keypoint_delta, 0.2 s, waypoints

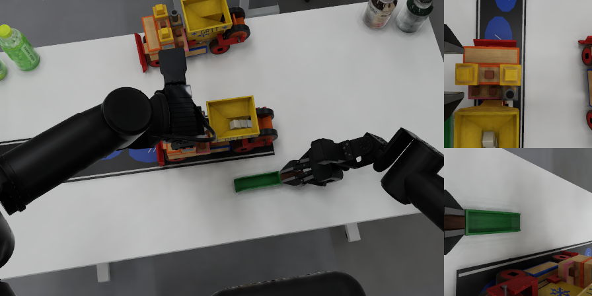R 156 1091 284, -77 63 -12, -16 -1 99, 16. L -76 926 329, -3 98 17, 99 1 15, 45. Camera 1113, 0 95 31, 100 0 0

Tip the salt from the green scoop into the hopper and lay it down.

R500500500502500489498500510 L499500500507499501498500500
